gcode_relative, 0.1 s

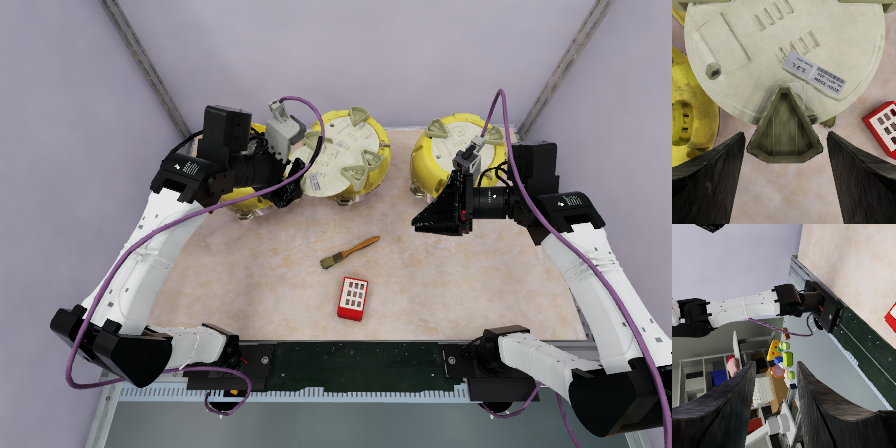R 201 -116 318, 20 93 -30, 11 -32 -94, 29. L 309 138 297, 54 -54 -64, -72 -70 -1, 60. Camera -109 19 852, 50 3 -87, 1 -100 -4

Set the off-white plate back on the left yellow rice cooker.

T1 G91 G1 X-0.4 Y-0.1 Z0.5 A0.0 B0.0 C0.0 S29.5
T2 G91 G1 X3.7 Y4.4 Z2.1 A-0.2 B0.0 C4.2 S19.1
